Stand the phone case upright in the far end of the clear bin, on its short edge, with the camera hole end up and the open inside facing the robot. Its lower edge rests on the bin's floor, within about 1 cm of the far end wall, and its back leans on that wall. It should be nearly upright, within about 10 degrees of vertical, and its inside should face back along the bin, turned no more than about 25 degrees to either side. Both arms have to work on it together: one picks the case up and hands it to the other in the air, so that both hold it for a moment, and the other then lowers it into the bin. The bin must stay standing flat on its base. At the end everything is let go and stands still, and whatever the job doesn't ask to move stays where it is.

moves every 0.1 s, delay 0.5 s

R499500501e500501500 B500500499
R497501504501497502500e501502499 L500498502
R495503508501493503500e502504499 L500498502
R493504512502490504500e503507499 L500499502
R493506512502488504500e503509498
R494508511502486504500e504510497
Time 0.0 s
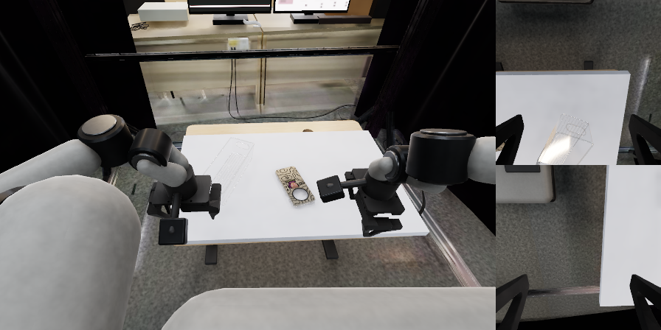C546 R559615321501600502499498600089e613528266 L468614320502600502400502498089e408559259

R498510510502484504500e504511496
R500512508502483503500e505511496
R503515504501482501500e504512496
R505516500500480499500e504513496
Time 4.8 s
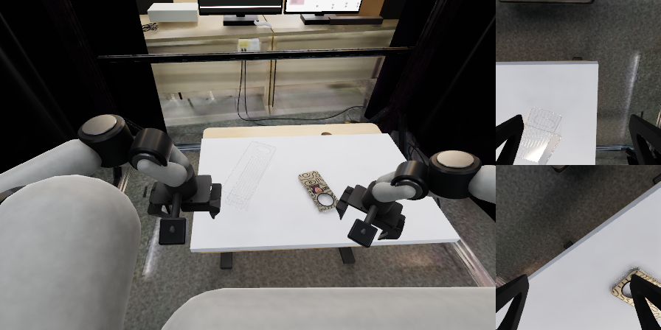C546 R569637325499600499419500559089e620546261 L471617319502600502400502498089e410561258

B518506500
B519506500
B519506500
B519505500
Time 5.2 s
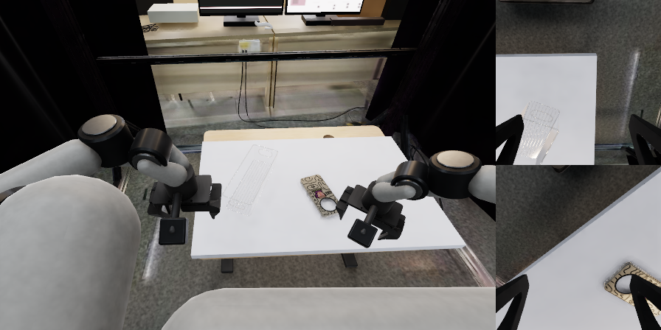C546 R566633326499600499419500559089e616542262 L467613321502600502400502498089e407557259

B519505500
B519505500
B519505500
B519506500
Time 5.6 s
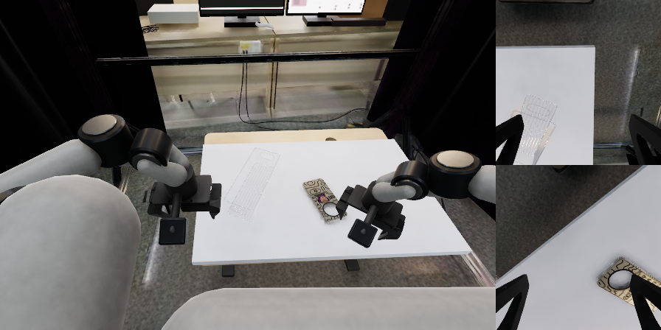C545 R567637329499600499420500560089e616546264 L468617326502600502400502500089e407561265

B518506500
B518506500
B518506500
B519505500
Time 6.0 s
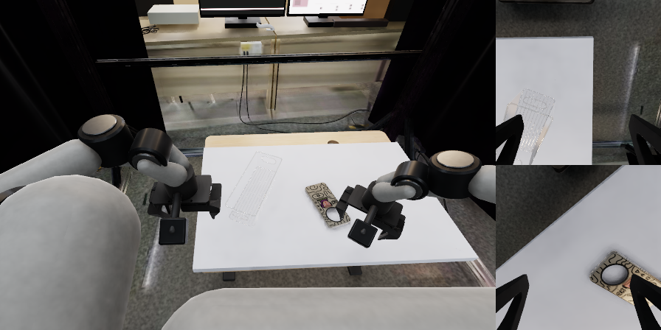C546 R566634329500600499419500559089e617543265 L468614324502600502400502498089e407559262

B519505500
B519505500
B519505500
B519506500
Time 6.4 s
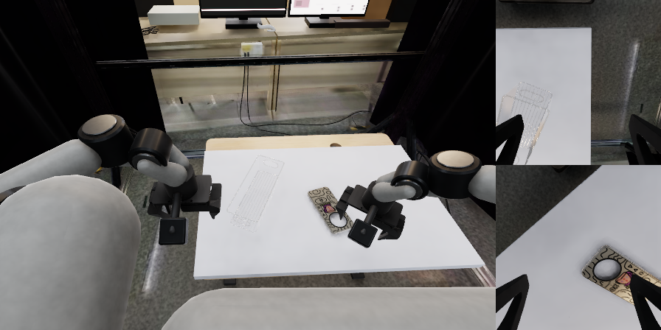C546 R568636327500600499419500559089e619545263 L470616322502600502400502498089e409560261

B519506500
B519506500
B519506500
B518505500
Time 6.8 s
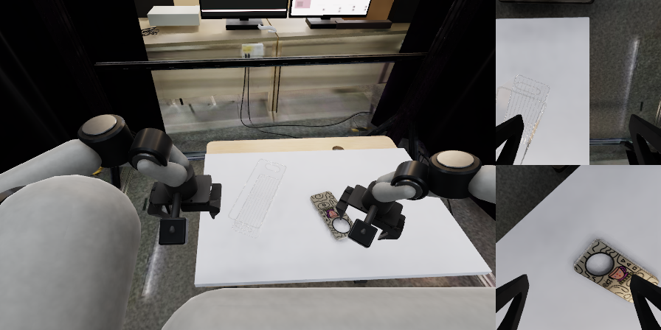C546 R571634327500600499419500558089e622543263 L473614321502600502400502497089e413558259

B518505500
B518505500
B519505500
B519506500
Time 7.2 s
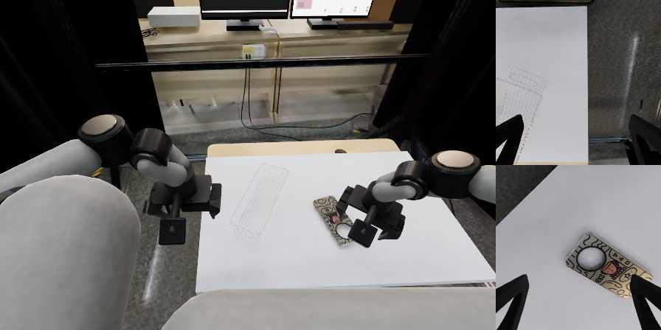C546 R570632334500600499419500559089e621542270 L472612329502600502400502498089e411557267

B519506500
B519506500
B519506500
B519505500
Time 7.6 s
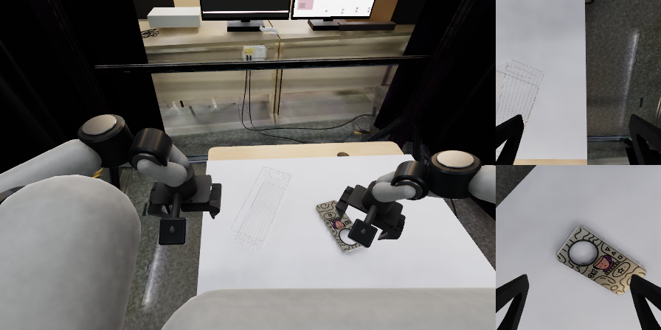C546 R570633328500600499420500559089e620542263 L471613323502600502400502499089e410558262

B519505500
B519505500
B518505500
B518506500
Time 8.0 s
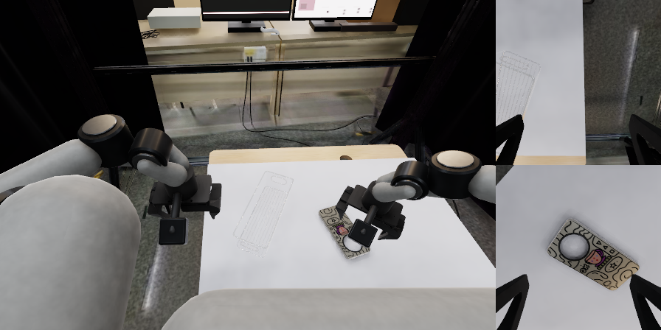C546 R568634330500600499419500558089e620543266 L470614324502600502400502497089e410558262

B518506500
B519506500
B519506500
B519505500
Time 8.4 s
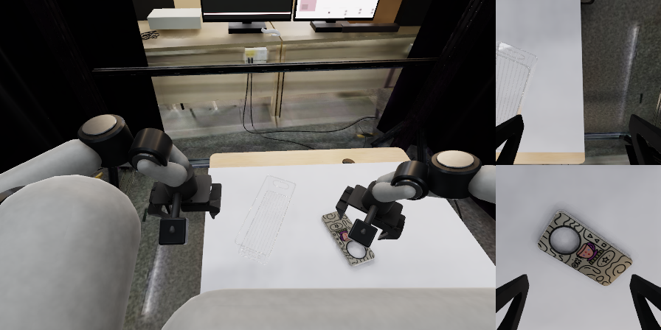C546 R572634329500600499419500559089e623543265 L474614324502600502400502498089e413559263

B519505500
B519505500
B519505500
B519506500
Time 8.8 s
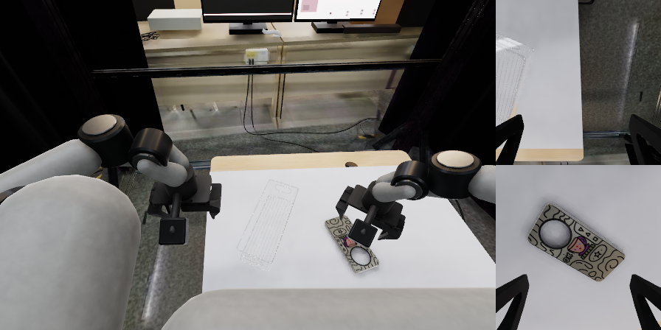C546 R570634330500600499418500558089e621544267 L471614324502600502400502497089e411559262

B518506500
B518506500
B514504500
B509503500
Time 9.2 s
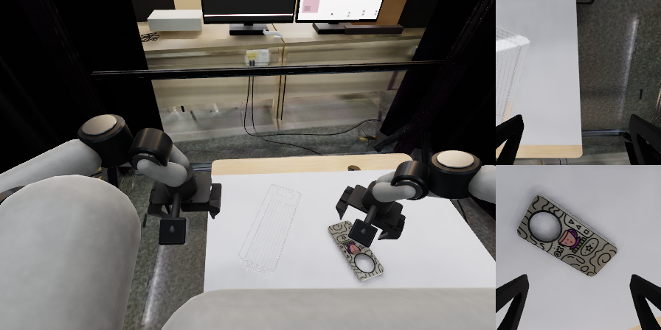C546 R568634329500600499419500558089e619543265 L470614323502600502400502497089e410558261

B505502500
hold
hold
hold
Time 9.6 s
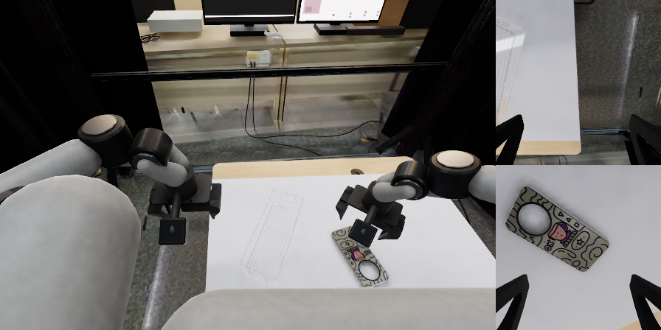C546 R569635329500600499419500558089e620544265 L471615323502600502400502498089e411559261

R500500502501499500500e500501500
R498502508504494501500e499504502
R496505515507488502500e498508504
R494509519509483502500e497513506
R491510521511478502500e496517507
R490514517509475502500e495519508
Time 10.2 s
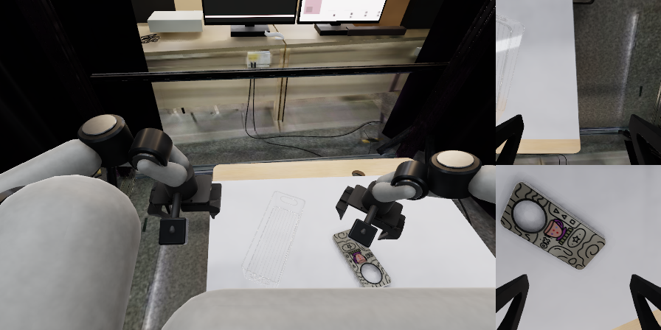C545 R569633330500600500419500559089e619543266 L470613325502600502400502498089e410558263

R493519510506474501500e493521509
R497521505503473500500e492522509
R501522500499474499500e491522509
R505523494496476497500e491521509
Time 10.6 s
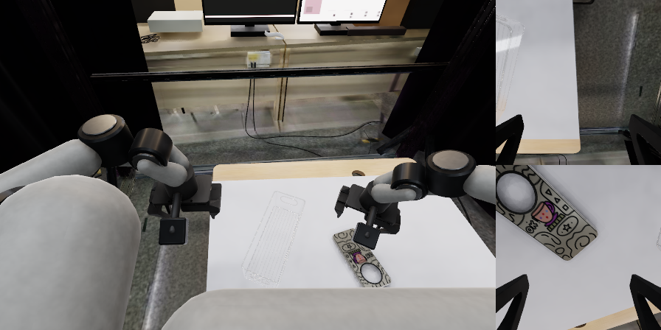C545 R568636336498599512407494537089e618547268 L470613325502600502400502498089e410558263

R507522489494479497500e491519508
R510519487492483497500e491517507
R512515488492487496500e492514506
R508511491494491497500e494511504
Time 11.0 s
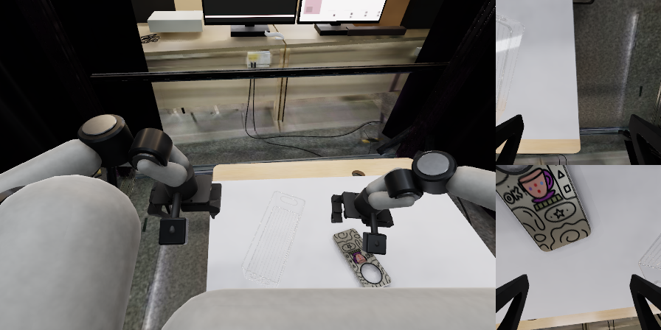C545 R568644339495599514400495498089e616554271 L470613325502600502400502498089e410558263

R503506494496495499500e496507503
R500503497e498503501
hold
R498500500
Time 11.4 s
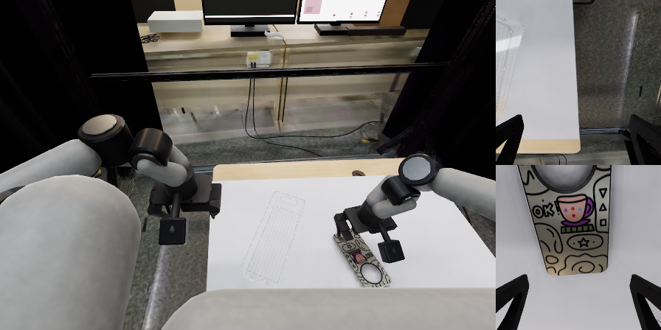C545 R574652334499600503404500472089e613560274 L470613325502600502400502498089e410558263

R498500501
R498500500
hold
hold
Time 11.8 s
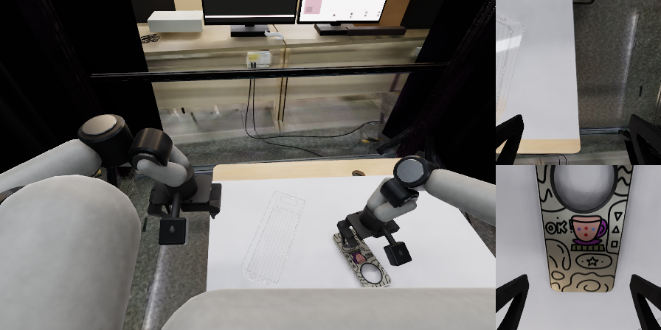C545 R575654332501600500405501468089e612562275 L470613325502600502400502498089e410558263

hold
R499508500
R499515500
R497518498
R496513498
R498509500
R499509500
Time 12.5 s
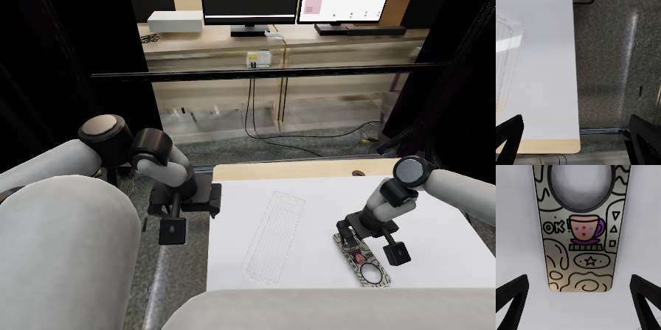C545 R575654332501600500405501468089e611564275 L470613325502600502400502498089e410558263

R499509500
R498508500
R499507501
R499507501
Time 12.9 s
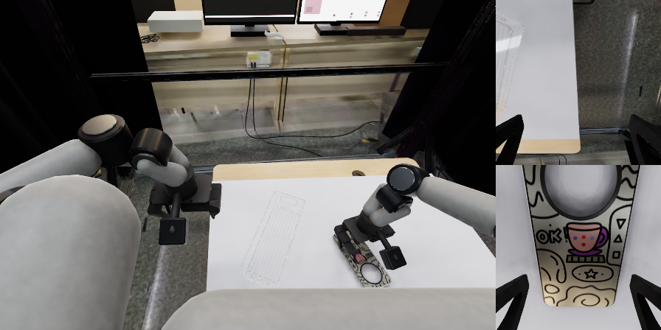C545 R575660332501600499405500467089e609567275 L470613325502600502400502498089e410558263

R499507501
R498505501
R498503500500501501495
R498502500500501501495
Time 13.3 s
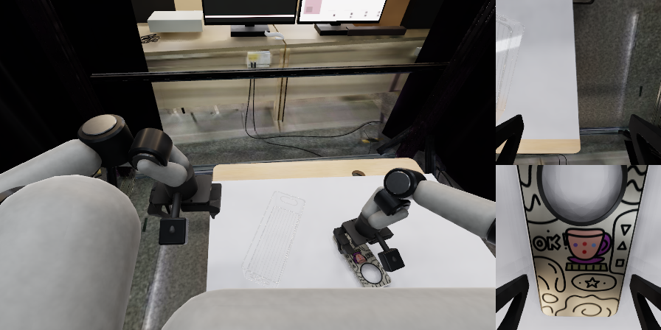C545 R575662331501600499406500467089e608569275 L470613325502600502400502498089e410558263

R498502501501501501490
R498501501501501501490
R499501501501500500490
R500501500500500500490
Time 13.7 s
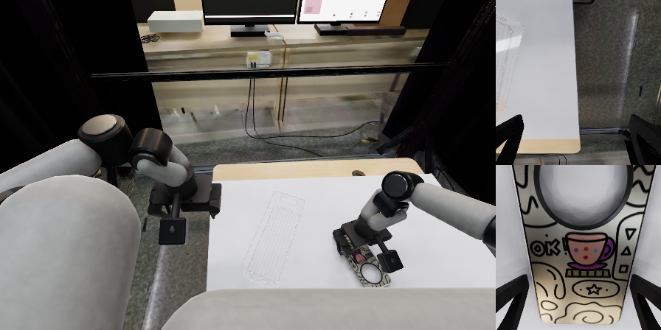C545 R575664331501600499405500467087e608570275 L470613325502600502400502498089e410558263

R500501500500500500495
R499501500500500500495
R499501500500500500495
R499501500500500500505
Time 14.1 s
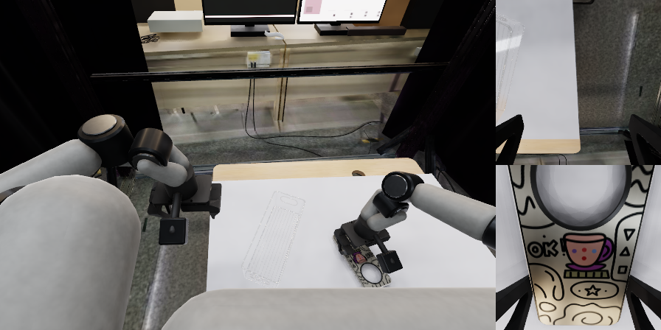C545 R575664331500600499405500468079e608570275 L470613325502600502400502498089e410558263

hold
hold
R499494501 L501499500500500499460
R499488501 L503498501499499497460
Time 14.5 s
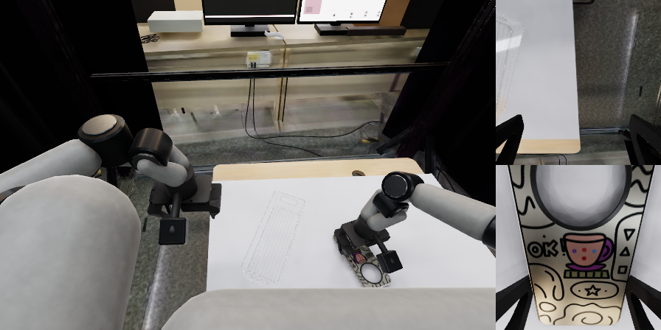C545 R575664332500600499405500468079e608570275 L470613325502600502400502498089e410558263

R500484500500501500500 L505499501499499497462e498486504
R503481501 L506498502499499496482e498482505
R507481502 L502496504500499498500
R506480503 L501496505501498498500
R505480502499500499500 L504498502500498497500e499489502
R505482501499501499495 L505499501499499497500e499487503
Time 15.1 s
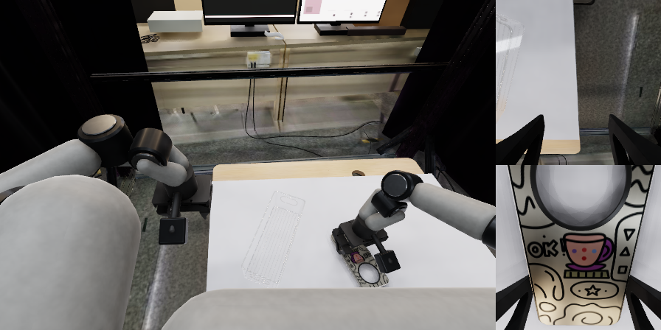C545 R572662331498600499405498469079e608569275 L472613324506600500400506497039e410557263

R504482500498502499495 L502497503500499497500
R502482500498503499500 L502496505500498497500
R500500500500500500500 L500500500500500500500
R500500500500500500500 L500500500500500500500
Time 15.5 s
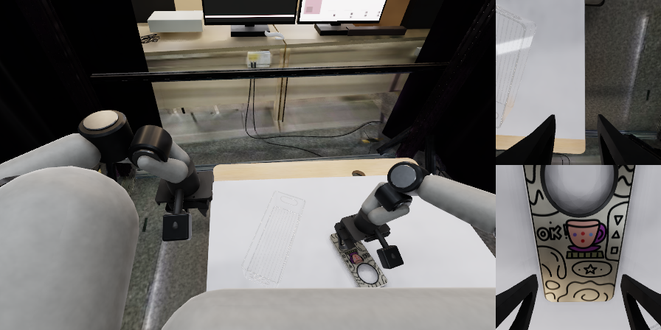C546 R574657329498600499405498470073e612566272 L476614322510600500401510496035e411554261

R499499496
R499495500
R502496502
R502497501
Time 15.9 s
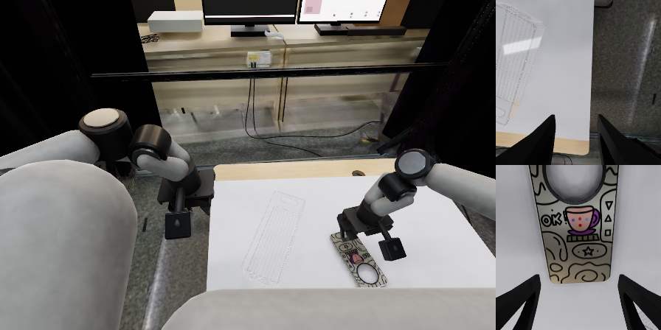C546 R575652331498600499404498473068e613563273 L476613323512599500401512495035e411552262

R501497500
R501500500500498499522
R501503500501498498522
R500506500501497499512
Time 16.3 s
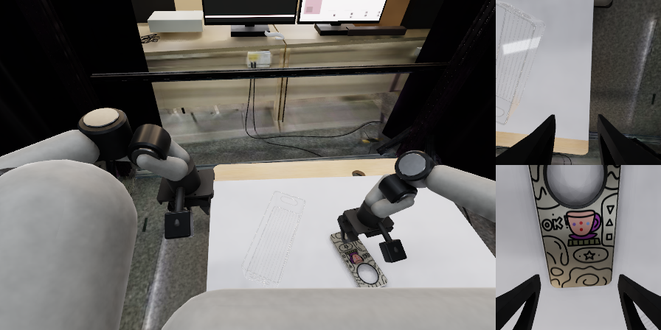C546 R574653329498600498403497474068e613563273 L476613323512599500401512495035e411552262

R499506499500497499500
R497507497500498500500
R498507497500498499500
R500507496500498499500
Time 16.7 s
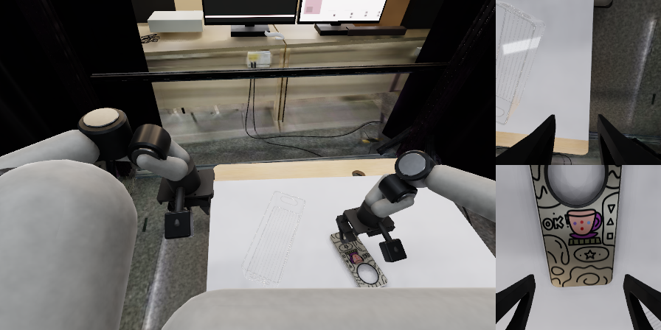C546 R575653330499600499404499473088e613564273 L476613323512599500401512495035e411552262

R499504498
R499502497
R498501497
R499501498
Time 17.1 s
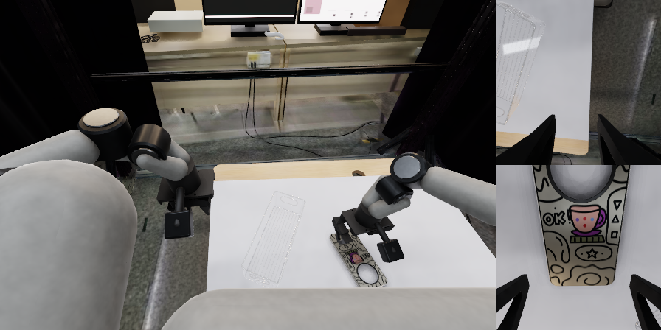C546 R575656330501600501404501470089e612565273 L476613323512599500401512495035e411552262

R499501497
R499501498
hold
hold
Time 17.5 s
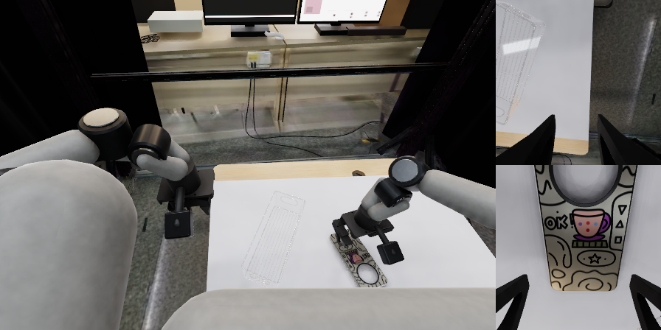C546 R575657330501600501405501470089e612566272 L476613323512599500401512495035e411552262

hold
R499507498
R499513496499499500500
R498515495
R499511497
R500508499
R500508500
R500508499
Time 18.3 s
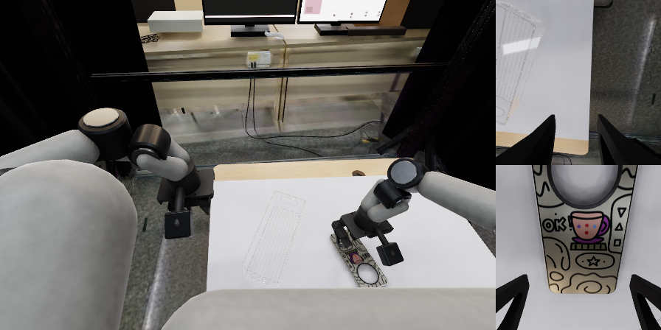C546 R574659330501600501405501469089e612567272 L476613323512599500401512495035e411552262

R500507499
R500506500
R501506501
R500506501
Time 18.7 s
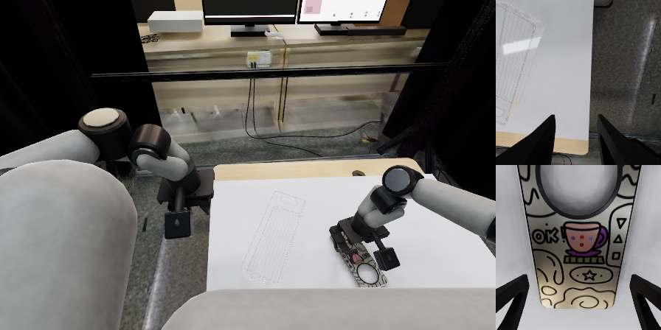C546 R574662329501600500405501468089e610570272 L476613323512599500401512495035e411552262

R500505500
R500503500500501501494
R500501501500501501494e500496503
R501501501500501500488e500496503
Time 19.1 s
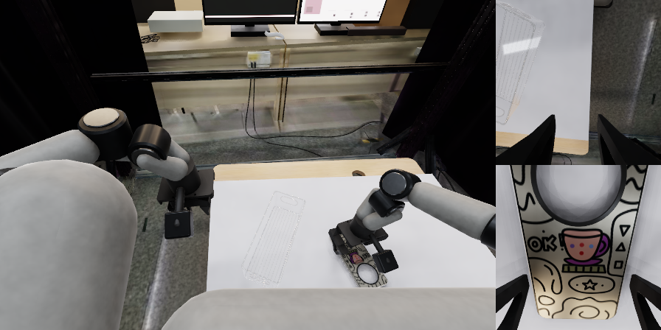C546 R574665328501600499405501468089e610571272 L476613323512599500401512495035e411552262

R501500501500500500488
R502500501500500500489
R501499501500500500494
R501500501500500500494
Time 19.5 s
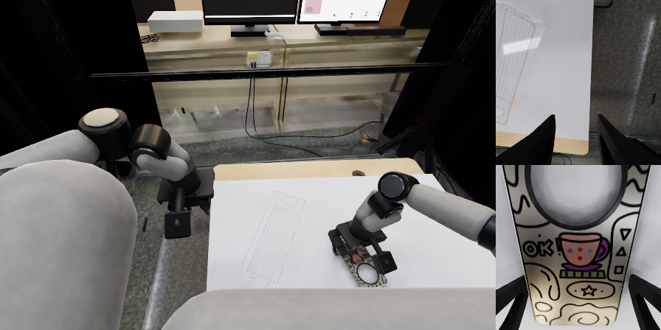C546 R573666328500600499405500468083e609572272 L476613323512599500401512495035e411552262

R501500501500500500494
R501500500500500499504
hold
hold
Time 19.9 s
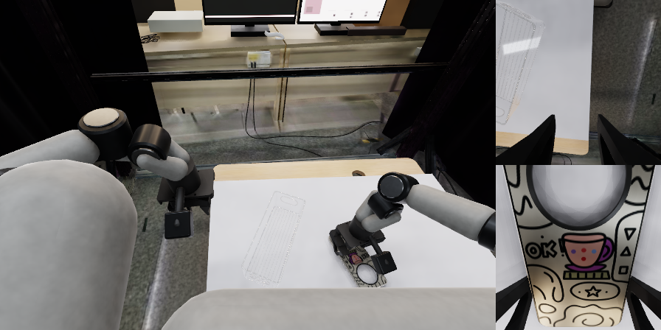C546 R573666328500600499405499468079e609571273 L476613323512599500401512495035e411552262

hold
hold
R500494501 L502499501500500499500
R499488501 L503499501499499498500
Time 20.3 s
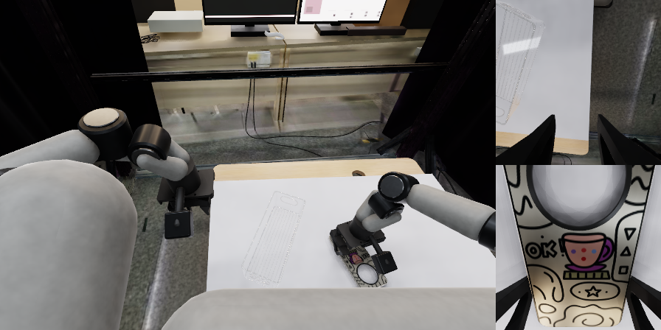C546 R574666328500600499405500468079e609571273 L476613323512599500401512495035e411552262

R499484500500501501500 L503499502499499497500
R501483500 L505498502499499496500
R503484499 L504498503499498496500e500493502
R501483500 L504498503499498497500e500492503
R501484500 L502496506501498498500
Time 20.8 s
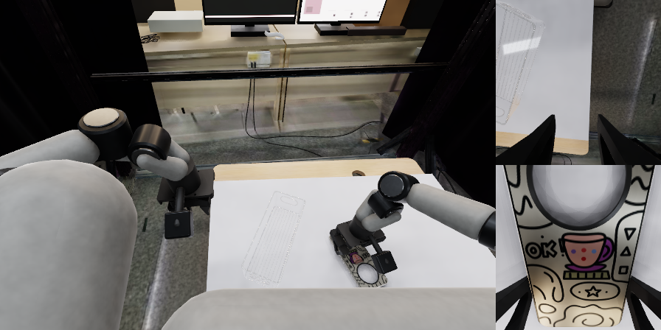C546 R573664329500600499405500469079e610570273 L477613322512599500401512495035e411552262

R502486499499500500500 L500497507501498498500
R500486499498502500500 L500498506
R499485498497503500500 L501498505500498498500
R498484499497504500500 L503497505500498497500
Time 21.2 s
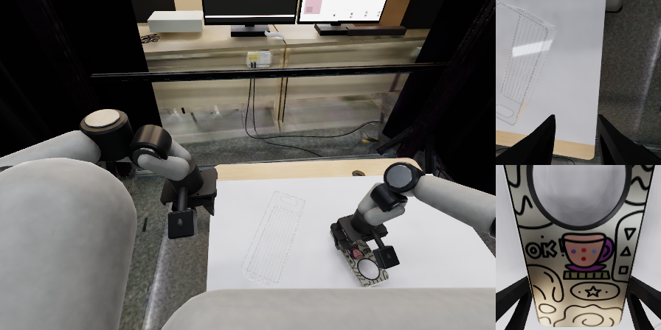C546 R573657329499600500405499470079e612566273 L480612322519598497402519494035e411551263

R500484501497504500500 L504497504499498496500
R501485501497504501500 L504497505499498496500
R500485501497504500500 L504496505500498496500
R499485500497504500500 L505496505500498496500e501495503
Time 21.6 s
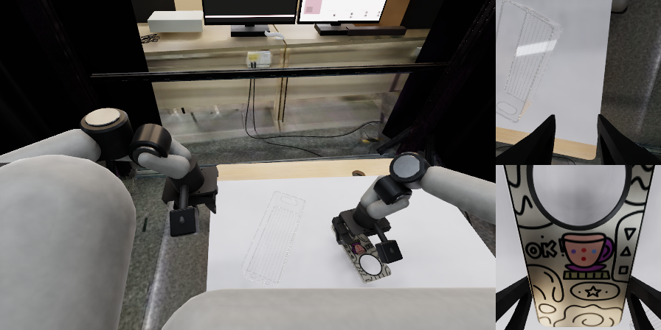C546 R571652329498600498404498473079e613562274 L480612323520598498402520492035e412551263

R500490500498502500500 L502497504e501494503
R501490502499504500500 L501497505500499498500
R499488500497505501500 L502497506500498497500
R498485501497506501500 L503497506500498497500
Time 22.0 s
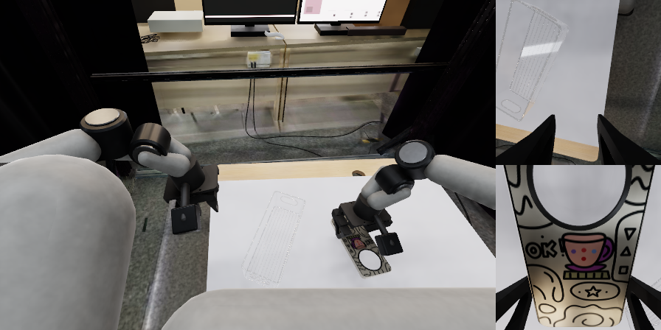C546 R571646329497600494402496478079e613558275 L482611323525597497403524490035e412551263

R498484504497506500500 L505496505499498496500
R497485503497506501500 L505496505499498496500
R497485503497505501500 L505496506500498496500
R498490502498503501500 L504496505500499497500
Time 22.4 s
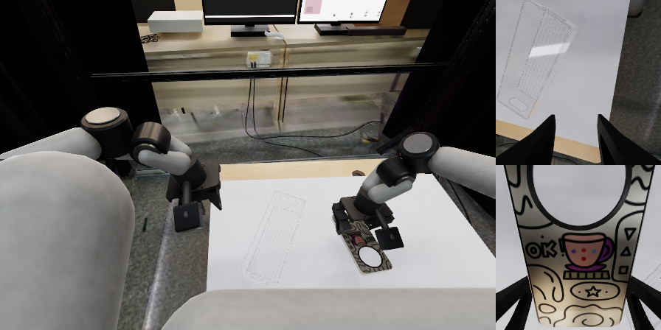C546 R569642329495599490402494484079e613555277 L483611324528596496405528489035e412551264

R496492503498505501500 L504496505499498496500e501496503
R493491502496508501500 L506496506499497495500e501497503
R491487504495509502500 L507495507499497494500
R491488506496508502500 L507495506499497494500
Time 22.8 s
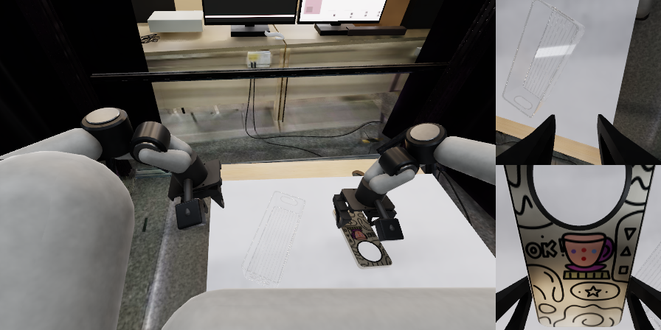C546 R568636330494599486401492492079e613550278 L485610324533594496406532487035e412551264

R489491506495508502500 L509495506499498493500
R486494504494510502500 L510495506499497493500
R484494505494511502500 L510495506498497492500
R485494506494511503500 L510495505498497492500
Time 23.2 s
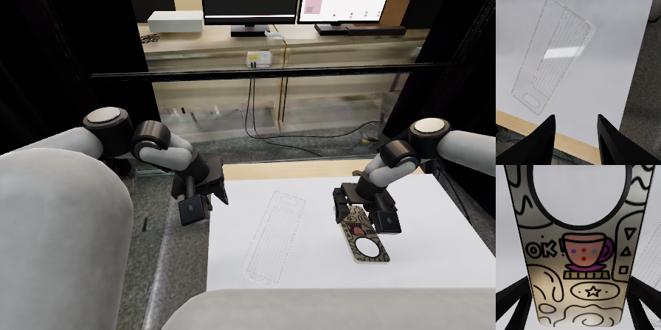C546 R567633331491598481400491503079e612548280 L488609326538592495408537485035e413552265

R485494506494511503500 L510497506498497492500
R486495505494510502500 L511497505498497492500
R485495504493510503500 L510498505497496492500
R485494505493511503500 L510498504497496491500
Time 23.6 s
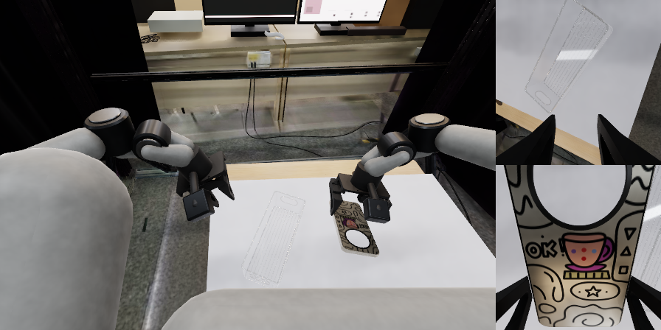C546 R562630332485596475402490518079e610546282 L492607327547588495413545482035e413553266

R486495505494510502500 L510500504497496492500
R485494505494510503500 L510500503496497492500
R484494505493511503500 L511499503496497491500
R486495504493511502500 L510500503497497491500
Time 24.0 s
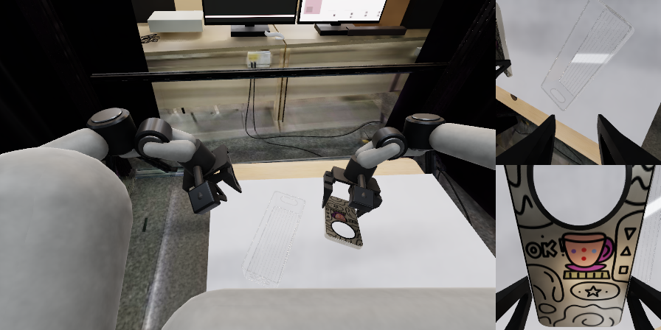C546 R557628335478593469407489534079e608546284 L496604330555583495418553479035e414556267

R486495504494510502500 L510501502497497492500
R487495504495509502500 L509501502496497493500
R488496503495508502500 L509500502496497493500
R489496502496507502500 L507501502497497494500
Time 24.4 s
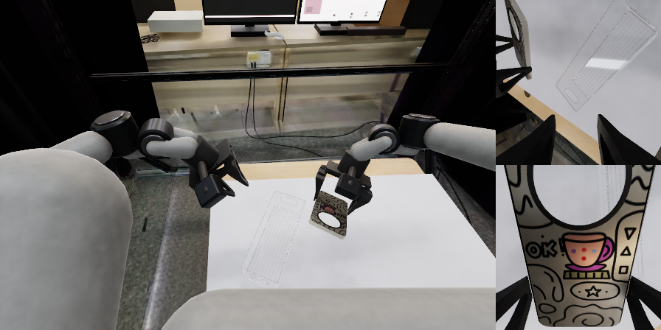C546 R552626337469589465414490550079e607547286 L499602332563577496425561474035e415559267

R490496502496506502500 L506502502497497494500
R490496503496506503500 L506502502497497494500
R490496503497505503500 L505502502497497495500
R491497502497505502500e497496503 L504502502497498496500
